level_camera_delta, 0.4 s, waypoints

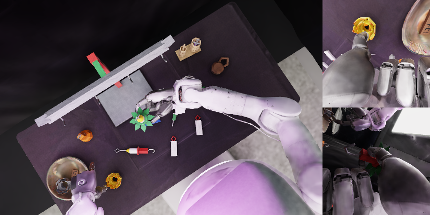R -65 844 19, -53 1 -85, 83 -21 -52, 14, tips -47 -82 192, -45 -105 193, -27 -77 97, -7 -80 91, 11 -88 81. L -257 944 -215, -2 98 -18, -60 13 79, 79, tips -59 51 196, -60 143 197, -27 77 97, -6 80 92, 12 87 83. Camera 1045, 0 100 8, 100 0 0

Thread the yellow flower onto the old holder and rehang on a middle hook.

R500500500500500500486t500500500 L523511498503501504503
